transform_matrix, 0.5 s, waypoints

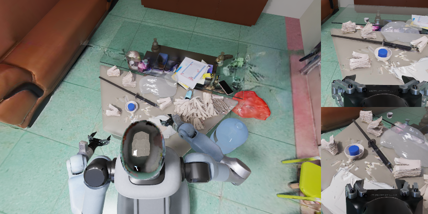R 435 -88 201, 62 43 -65, 57 -82 0, 72. L 294 329 255, 78 -22 -58, -26 -97 2, 103. Camera -117 -46 1388, 48 -1 -88, -2 -100 1
right matrix: 0.540 0.566 0.623 0.435 0.369 -0.824 0.429 -0.088 0.756 -0.002 -0.654 0.201; gripper: 0.072
left matrix: 0.565 -0.257 0.784 0.294 -0.133 -0.966 -0.221 0.329 0.814 0.020 -0.580 0.255; gripper: 0.103

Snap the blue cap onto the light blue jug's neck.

right matrix: 0.460 0.741 0.489 0.531 0.516 -0.671 0.532 0.073 0.723 0.008 -0.691 0.155
